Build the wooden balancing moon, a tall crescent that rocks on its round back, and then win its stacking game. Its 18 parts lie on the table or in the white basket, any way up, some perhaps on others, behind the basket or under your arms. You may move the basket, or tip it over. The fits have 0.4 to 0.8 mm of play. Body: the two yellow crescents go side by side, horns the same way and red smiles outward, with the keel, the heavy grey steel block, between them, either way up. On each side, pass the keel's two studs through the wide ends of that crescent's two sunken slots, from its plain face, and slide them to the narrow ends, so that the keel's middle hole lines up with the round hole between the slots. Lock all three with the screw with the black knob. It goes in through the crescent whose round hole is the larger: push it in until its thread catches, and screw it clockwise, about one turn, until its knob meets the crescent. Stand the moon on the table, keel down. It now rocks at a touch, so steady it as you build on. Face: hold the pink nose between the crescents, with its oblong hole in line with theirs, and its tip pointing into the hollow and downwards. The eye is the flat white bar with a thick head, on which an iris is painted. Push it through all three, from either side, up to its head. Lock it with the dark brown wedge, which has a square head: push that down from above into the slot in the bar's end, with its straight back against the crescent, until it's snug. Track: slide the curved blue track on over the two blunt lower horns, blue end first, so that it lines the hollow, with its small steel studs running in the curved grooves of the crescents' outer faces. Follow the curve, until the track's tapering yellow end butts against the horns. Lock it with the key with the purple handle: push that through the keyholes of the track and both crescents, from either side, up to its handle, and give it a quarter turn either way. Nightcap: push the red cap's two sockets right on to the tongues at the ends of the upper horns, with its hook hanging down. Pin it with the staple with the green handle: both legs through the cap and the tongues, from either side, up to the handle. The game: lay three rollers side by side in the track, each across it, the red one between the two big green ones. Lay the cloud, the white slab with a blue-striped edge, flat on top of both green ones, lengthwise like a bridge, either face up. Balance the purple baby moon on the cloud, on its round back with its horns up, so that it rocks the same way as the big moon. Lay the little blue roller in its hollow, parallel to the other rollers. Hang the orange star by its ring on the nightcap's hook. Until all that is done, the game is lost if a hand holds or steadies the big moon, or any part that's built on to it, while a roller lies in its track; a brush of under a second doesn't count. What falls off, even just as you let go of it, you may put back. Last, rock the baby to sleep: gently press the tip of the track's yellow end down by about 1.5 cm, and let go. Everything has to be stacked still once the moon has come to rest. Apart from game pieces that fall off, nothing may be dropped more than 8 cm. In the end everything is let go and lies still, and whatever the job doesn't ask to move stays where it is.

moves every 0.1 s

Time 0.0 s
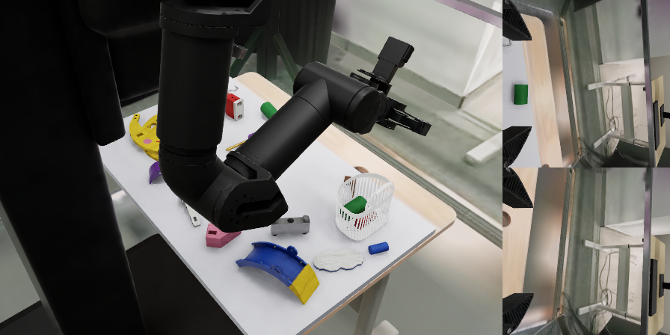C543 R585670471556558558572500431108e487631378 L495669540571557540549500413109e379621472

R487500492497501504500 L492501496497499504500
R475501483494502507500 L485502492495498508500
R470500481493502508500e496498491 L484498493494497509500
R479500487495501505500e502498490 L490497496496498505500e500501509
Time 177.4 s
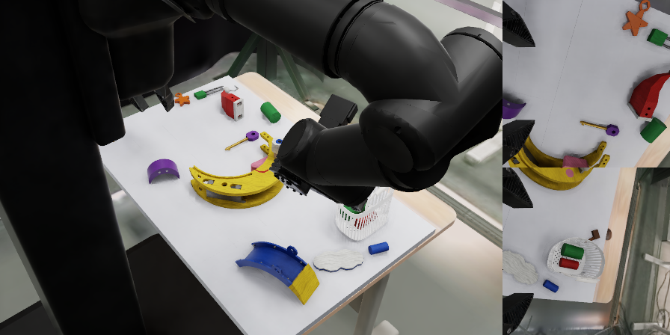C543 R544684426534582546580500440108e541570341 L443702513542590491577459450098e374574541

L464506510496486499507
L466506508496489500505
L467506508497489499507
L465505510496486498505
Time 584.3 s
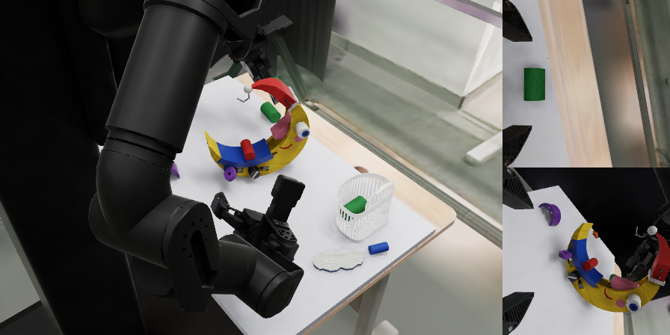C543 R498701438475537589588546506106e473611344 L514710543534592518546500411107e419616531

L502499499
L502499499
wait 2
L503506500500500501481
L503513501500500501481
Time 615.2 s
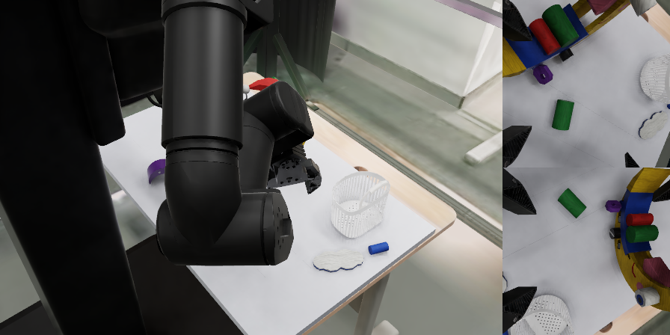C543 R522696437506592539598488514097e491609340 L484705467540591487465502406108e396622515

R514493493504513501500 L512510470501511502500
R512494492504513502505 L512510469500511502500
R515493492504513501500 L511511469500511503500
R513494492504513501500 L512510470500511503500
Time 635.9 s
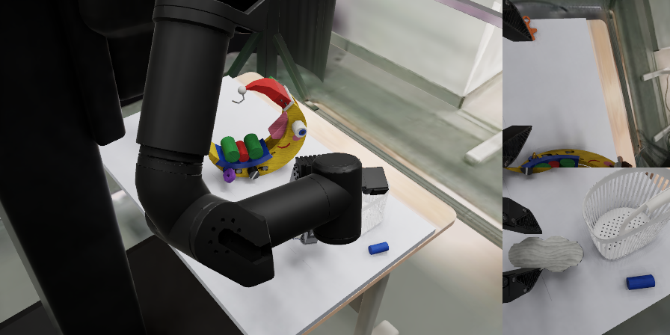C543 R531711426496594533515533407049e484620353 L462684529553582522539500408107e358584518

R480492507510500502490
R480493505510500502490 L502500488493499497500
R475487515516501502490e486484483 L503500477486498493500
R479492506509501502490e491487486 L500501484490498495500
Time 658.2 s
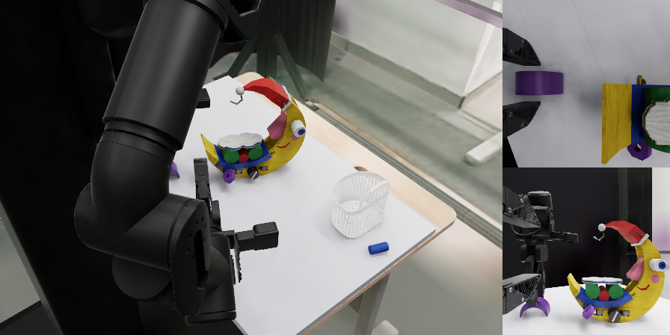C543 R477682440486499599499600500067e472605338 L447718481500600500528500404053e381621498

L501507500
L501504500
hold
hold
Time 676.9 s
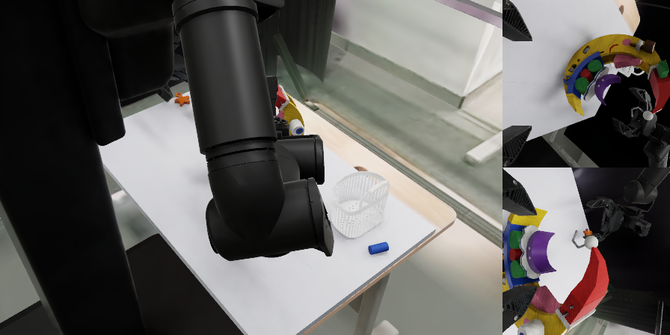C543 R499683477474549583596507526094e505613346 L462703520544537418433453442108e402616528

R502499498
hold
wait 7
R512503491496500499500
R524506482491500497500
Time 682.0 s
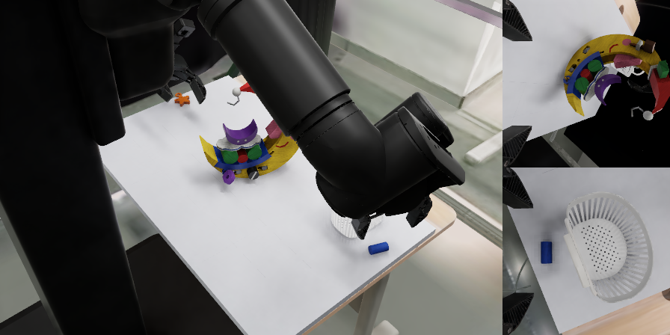C543 R572711424496599513596500529108e536601355 L462703520544537418433453442108e402616528

R498501501
R498501501
R498501501
R498501501
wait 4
R500505500499500500481
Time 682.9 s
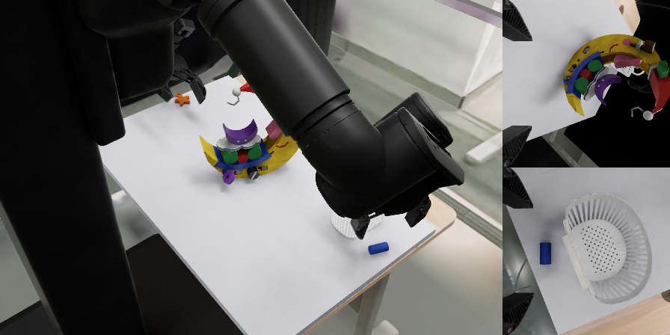C543 R572711424496599513595500530108e536601355 L462703520544537418433453442108e402616528

R500509501499500500481
R499511502500500500463
R499511501500501500472
R500512500500501500472
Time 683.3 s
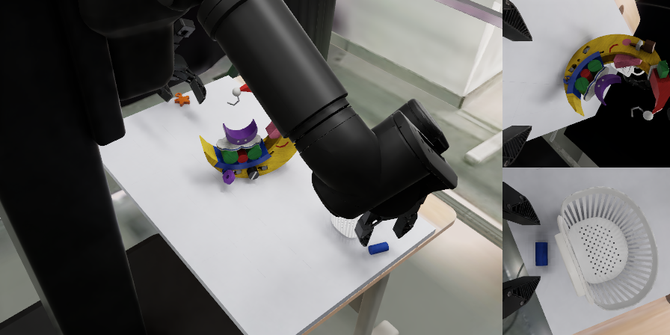C543 R571716425496599513596500529070e535604357 L462703520544537418433453442108e402616528

R500512501500500500484
R500513501500500500491
R500512501
R500510500
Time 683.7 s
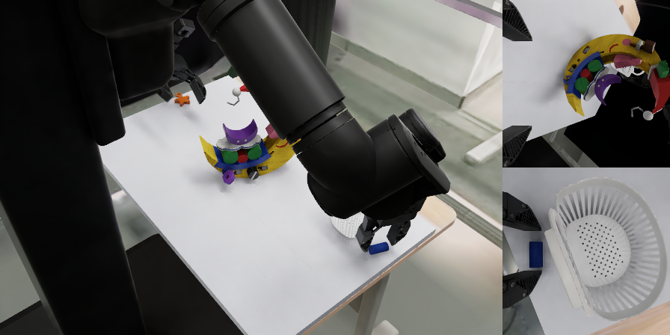C543 R571720425496599513596500530058e534607360 L462703520544537418433453442108e402616528

R501508500
R500507501
R500507501
R500508501
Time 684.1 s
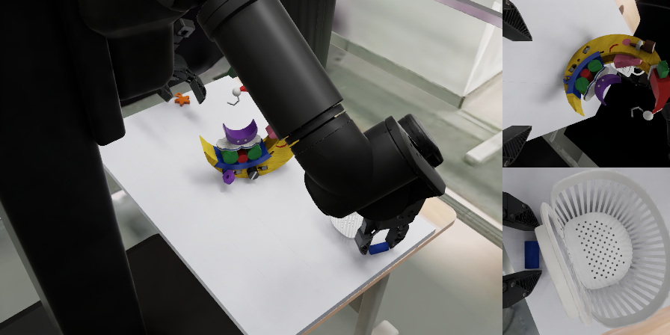C543 R571724426496599513596500530058e534608361 L462703520544537418433453442108e402616528

R501507500
R501504500
hold
hold
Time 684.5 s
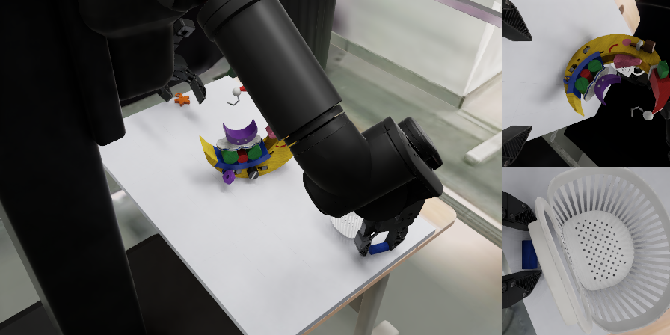C543 R571725426496599513596500529058e534609362 L462703520544537418433453442108e402616528

hold
R501500499500500499460
R500500499500500500460
R499500499499500500460
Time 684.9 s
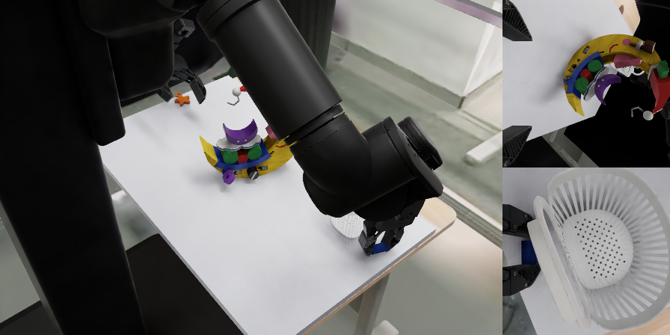C543 R571725426496599513596500530038e534609362 L462703520544537418433453442108e402616528

R500501498499501500463
R499501499500500500463
R499500499500500500463
hold
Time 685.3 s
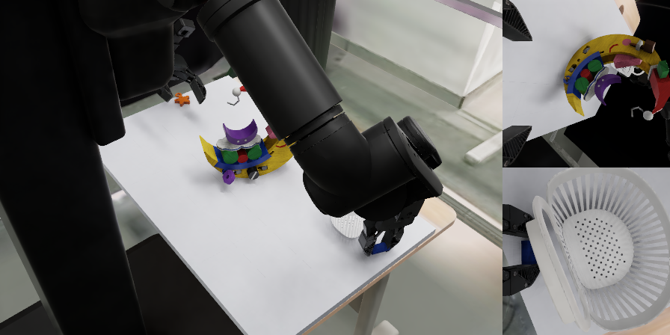C543 R571725426497599513596499530038e534609362 L462703520544537418433453442108e402616528

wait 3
R500486499
R500471499
R502456501
R502449501
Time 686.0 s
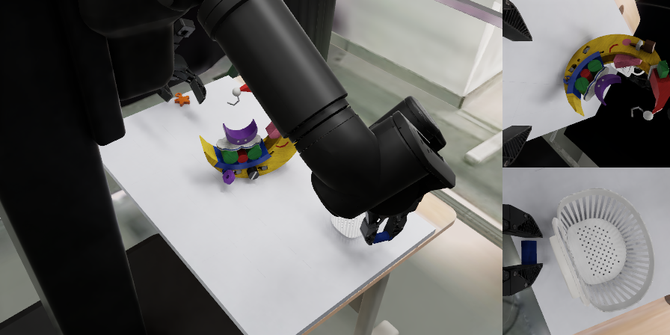C543 R571712426496599512596500529038e536603357 L462703520544537418433453442108e402616528

R502445501
R502444501
R502443501
R502443501
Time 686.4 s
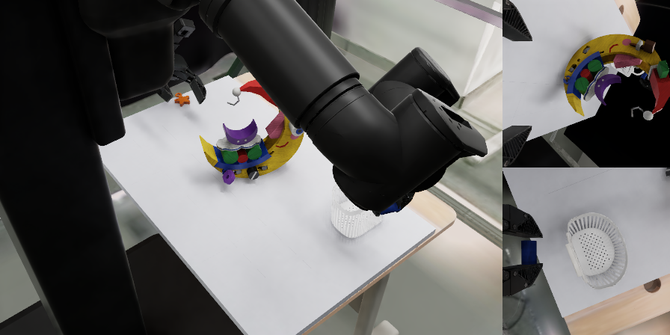C543 R570690425496599512596500529038e540592350 L462703520544537418433453442108e402616528

R501446502
R500449503
R493463506501497500490
R488474509501495499490
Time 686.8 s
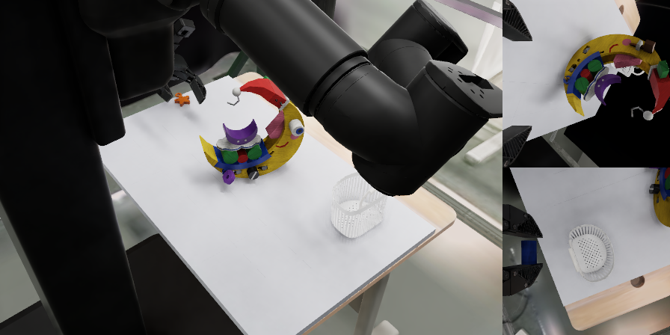C543 R568673427496599512595500531038e542583348 L462703520544537418433453442108e402616528

R477494510500493500490
R471507513500491500490
R475509510500494501490
R477512510501494501490
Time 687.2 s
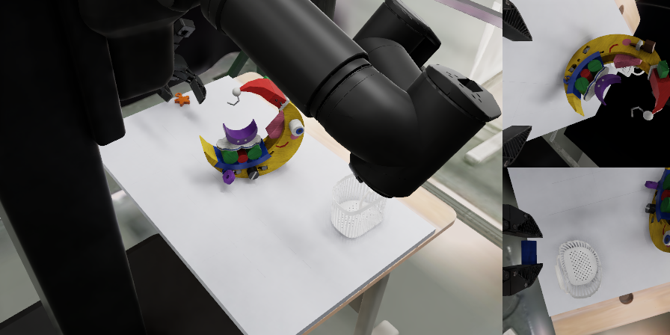C543 R559674430495599512592500539038e542585349 L462703520544537418433453442108e402616528

R476517511501493500490
R468521512500492501490
R480512509500495500490
R480512509500495501490
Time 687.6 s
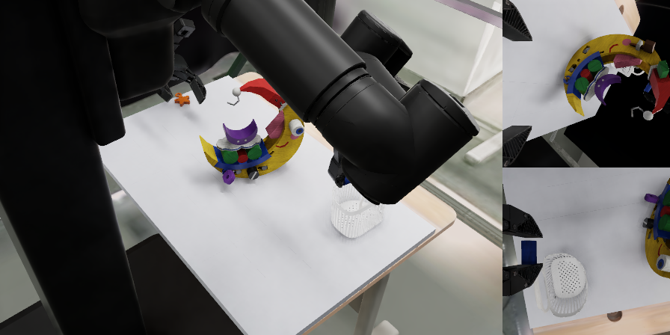C543 R550681434494599511588500548038e541591352 L462703520544537418433453442108e402616528

R477516511500494500490
R469520512500492501490
R480512508500495501490
R481512508500495501490
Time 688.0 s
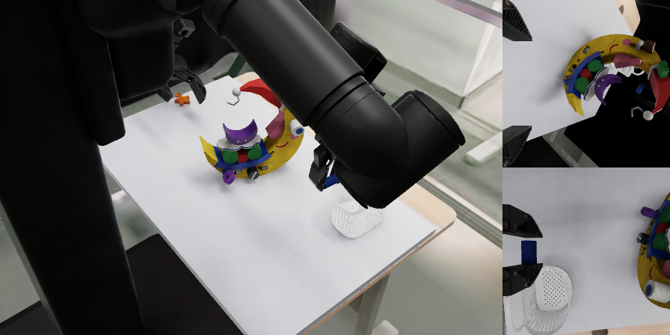C543 R541687438493599511583500555038e540597355 L462703520544537418433453442108e402616528

R477517511500493500490
R468521512500492501490
R480512508500495500490
R481512508500495500490
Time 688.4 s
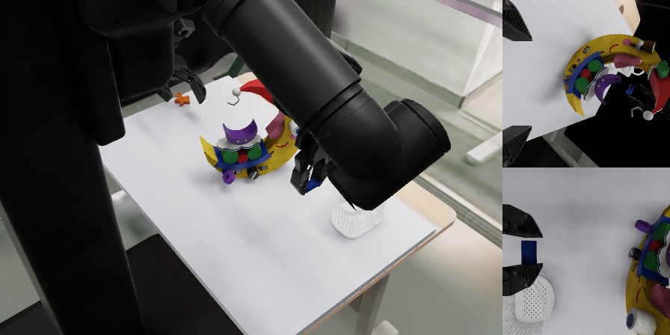C543 R532692441492599510579500562038e539601359 L462703520544537418433453442108e402616528

R478517511500494500490
R469521512500492501490
R481512508501495500490
R481512508500495500490
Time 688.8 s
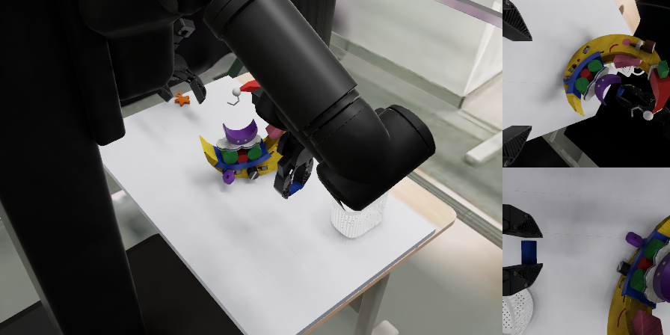C543 R523699445492599510573499568038e537607364 L462703520544537418433453442108e402616528

R477517511500493500490
R469520512500492501490
R482512507500495500490
R481512508500495500490
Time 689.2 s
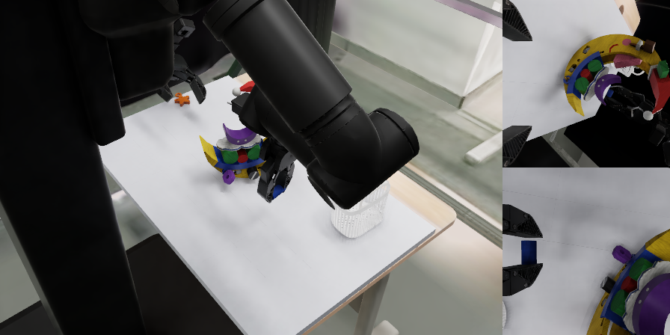C543 R514706448491599509567500574038e535612369 L462703520544537418433453442108e402616528

R478516512500493500490
R472518512500492501490
R482512508500495500490
R485510507500496500490
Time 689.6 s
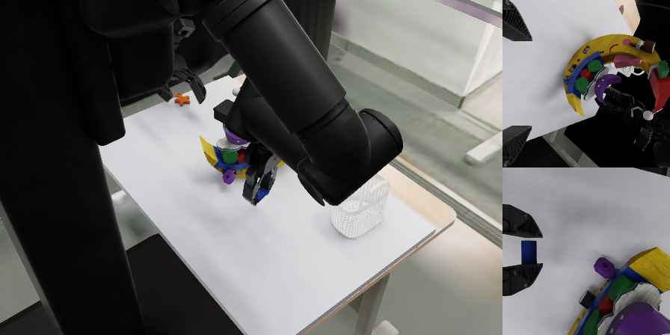C543 R506711451490599508561500579038e532616374 L462703520544537418433453442108e402616528

R487510508501496500490
R487509507501496500490
R489507505
R490506504500497500490
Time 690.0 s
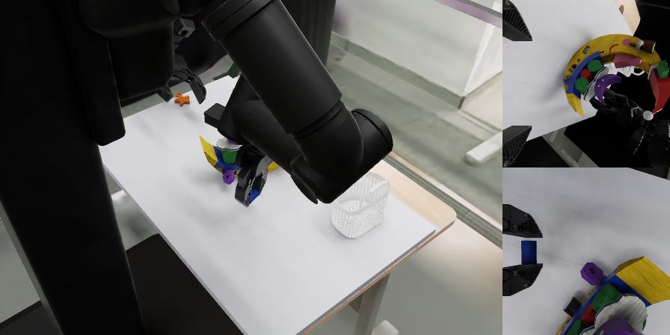C543 R502715454489599508558500582038e530618377 L462703520544537418433453442108e402616528

R492505503
R494504503
R494504504500498500490
R494504504
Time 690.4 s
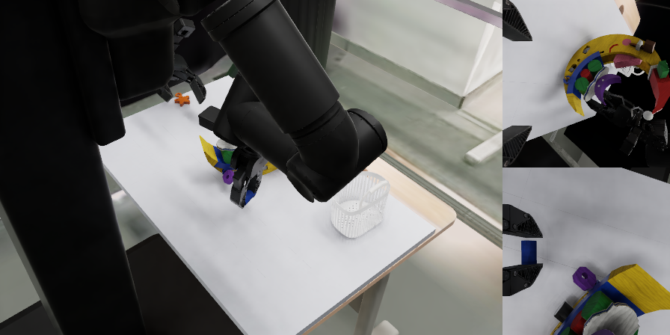C543 R499717454489599507555500583038e529620379 L462703520544537418433453442108e402616528

R494504504500498500490
R497502503
R499500502
hold
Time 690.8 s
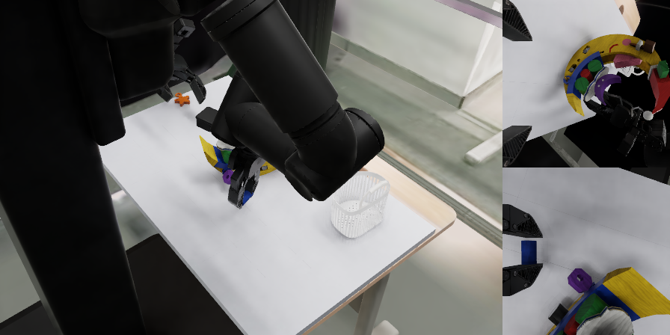C543 R498718455489599507554500584038e528620381 L462703520544537418433453442108e402616528

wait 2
R499506501
R499511501
R499511499
R500509500
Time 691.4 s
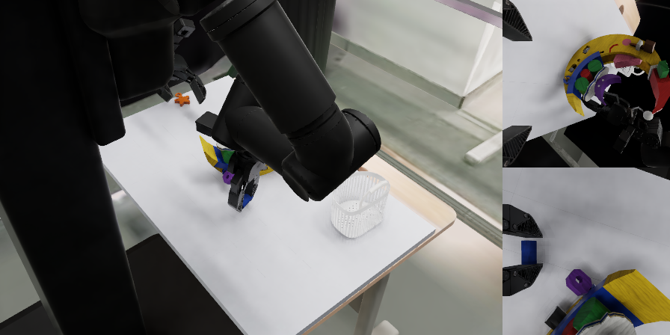C543 R497721455489599507554500584038e528621381 L462703520544537418433453442108e402616528

R500508500
R500505501
R500505501
R500507501
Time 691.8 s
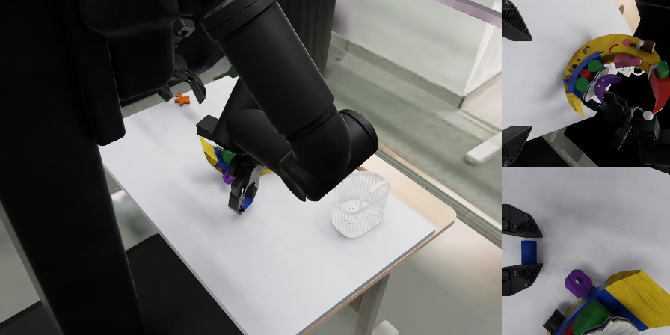C543 R498724456489599507554500584038e527622381 L462703520544537418433453442108e402616528

R499507500
R499504500
hold
hold
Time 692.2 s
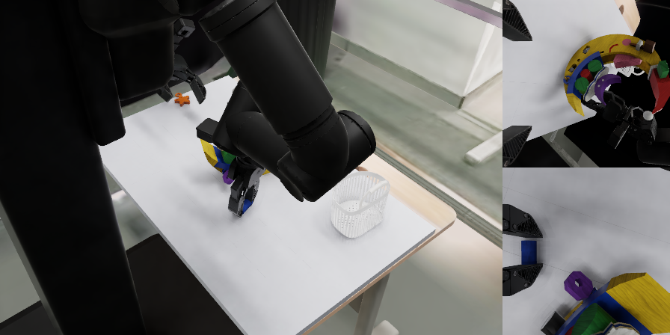C543 R498725455489599507554500584038e526622382 L462703520544537418433453442108e402616528

hold
R500500501501500500520
R500500500500500500520
R500500499500500500517
R501500500500500500507
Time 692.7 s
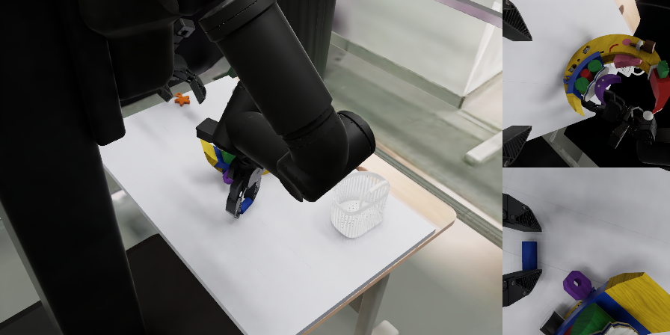C543 R497725456489599507554500584056e526622382 L462703520544537418433453442108e402616528

hold
hold
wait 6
R501491499
R501482499
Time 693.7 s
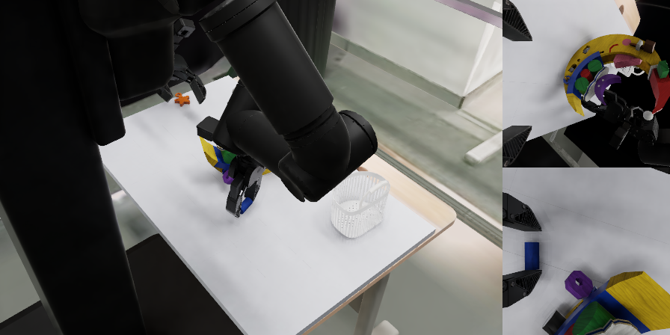C543 R498723455489599507554500584057e527621381 L462703520544537418433453442108e402616528

R502468499
R502459498
R502473500
R500491502
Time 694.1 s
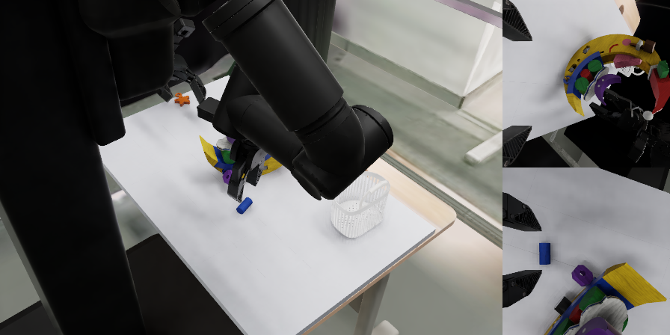C543 R499711455489599507554500584057e531618379 L462703520544537418433453442108e401615528

hold
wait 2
R503497496502505500506 L506491490503500501500
R508495494503510501506 L511481481507499502500
R511494490503512501505 L508474473508501502500
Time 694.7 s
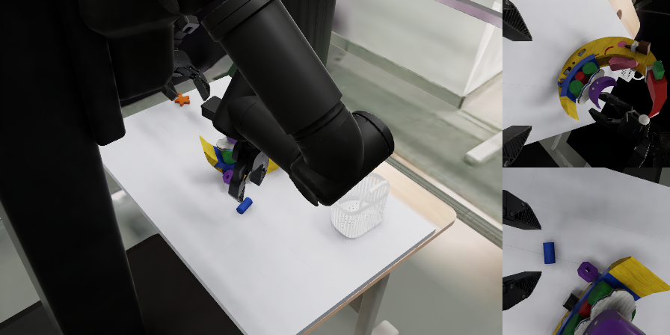C543 R501710454490599511561497579061e530618375 L466699517546544423436456437108e392608531

R508496494502508500500 L503482478505502502500
R506496493502507501506 L504482478505502502500
R508494493504510501506 L508480478507500503500
R511494491504512501500 L510474473508501502500
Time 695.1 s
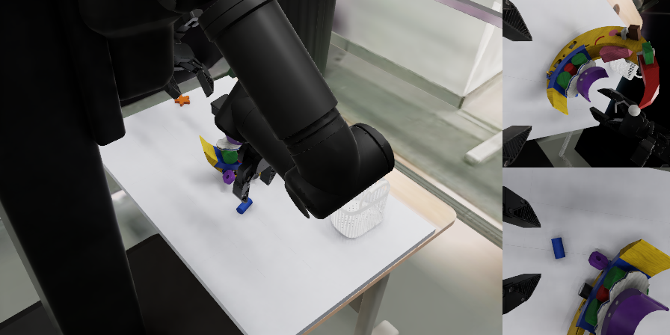C543 R504708452491598517569494572066e528617369 L469692509544552427437459434108e384598535

R506496493502508501500 L506482481505501501500
R508496493502508501506 L506482481505501501500
R509494493503510501506 L509480479507499503500
R512494490503512501500 L512473474508500502500
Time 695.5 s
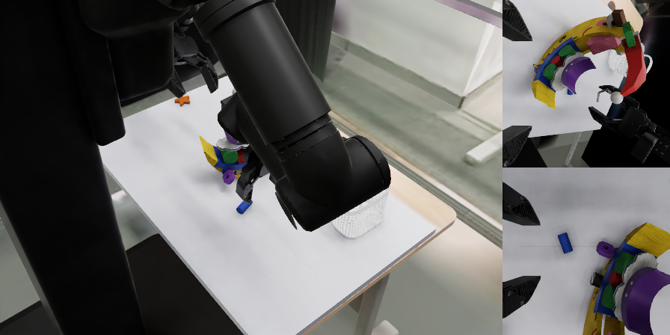C543 R509705449492597523580492560073e525615361 L473684500543561434439465429108e380589539

R507496493502508501500 L508481483505501501500
R507496493502508501506 L508481483505501501500
R509494493503510501506 L511480481508499502500
R511493491503512501500 L514472475509500501500
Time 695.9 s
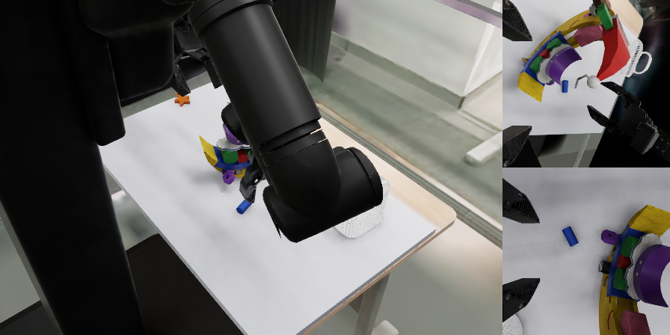C543 R512703447494596527586491550077e521613356 L476678493541568439441469426108e380586541

R507496493502508501500 L510480484506500501500
R507496493502508500506 L510480484505500500500
R510494493504510500506 L513479480508500501500
R511494491504512501500 L516473474508501501500e516528495
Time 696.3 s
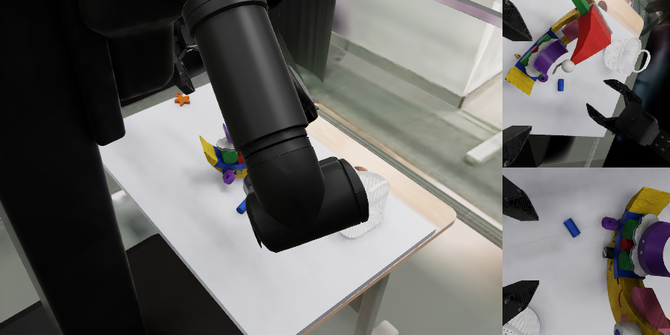C543 R516701445498595533593489536084e515612349 L480669484539576448443476422108e383589541

R508497491502508501500 L513479483505500500500
R507496493502508501506 L513479483505500500500
R509494494503510501505 L513478480508499502500
R510493492504512501500 L518471474509500500500
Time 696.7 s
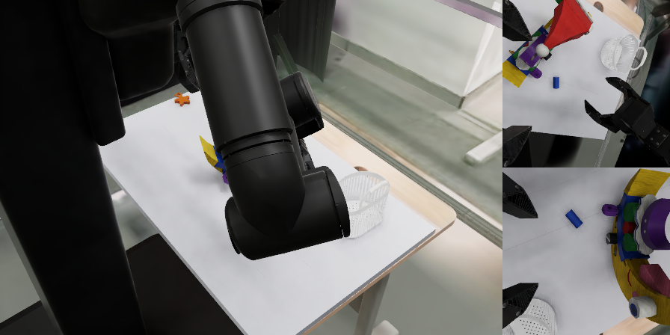C543 R519699442501593536596489525088e511610345 L483663477536582455444481419108e392602537

R507496494503508501500 L515479485506501498500e539536484
R506496493502508501506 L516479485505500498500e550513502
R510494493503511501506 L513480484508499502500
R511493492504512501505 L517472476510500503500e585479528
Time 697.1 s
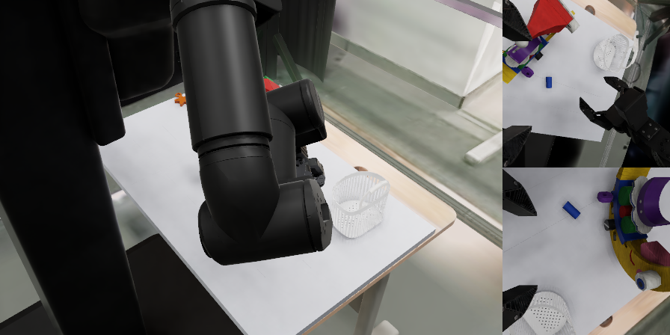C543 R523697440505592539599490512093e504608341 L488656470537585462445487418108e407612534

R508496493502508500500 L515476482509500503500e572472529
R510494491503511501506 L514480483513499505500e581466524
R515491490505516501506 L515486481515499505500e585466512
R519490486506519501510 L511505482512501504490e561480499
